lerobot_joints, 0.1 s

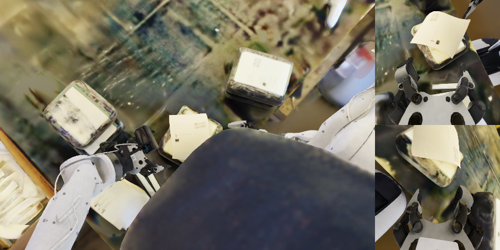R joints -89 -4 13 -130 -77 46 2, 204 -227 60, 75 36 -56, 64 -62 46, 82. L joints 18 -63 10 -79 50 -43 4, 330 -51 83, -25 -78 -58, -95 30 1, 100. Camera 175 -6 979, 16 -17 -97, -72 -69 0
{"right_j1.pos": -88.5, "right_j2.pos": -4.1, "right_j3.pos": 12.5, "right_j4.pos": -130.1, "right_j5.pos": -77.5, "right_j6.pos": 45.9, "right_j7.pos": 2.3, "right_grip.pos": 68, "left_j1.pos": 17.6, "left_j2.pos": -62.5, "left_j3.pos": 9.7, "left_j4.pos": -78.7, "left_j5.pos": 49.5, "left_j6.pos": -43.2, "left_j7.pos": 3.7, "left_grip.pos": 83}

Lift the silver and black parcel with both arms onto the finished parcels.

{"right_j1.pos": -86.6, "right_j2.pos": -1.6, "right_j3.pos": 15.0, "right_j4.pos": -128.3, "right_j5.pos": -61.6, "right_j6.pos": 36.8, "right_j7.pos": -9.2, "right_grip.pos": 76, "left_j1.pos": 18.6, "left_j2.pos": -64.7, "left_j3.pos": 11.0, "left_j4.pos": -74.1, "left_j5.pos": 52.8, "left_j6.pos": -43.6, "left_j7.pos": 7.3, "left_grip.pos": 83}
